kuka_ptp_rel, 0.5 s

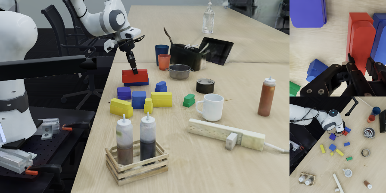R joints 83 32 -19 -115 -11 156 60, 572 -301 96, 5 -28 -96, 96 28 -3, 24. Camera -750 -542 554, 90 13 -40, 15 -99 0

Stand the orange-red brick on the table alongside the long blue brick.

PTP_REL {A1 -1.39, A2 2.31, A3 0.96, A4 1.10, A5 0.28, A6 1.50, A7 -0.51}
GRIP(0.0)
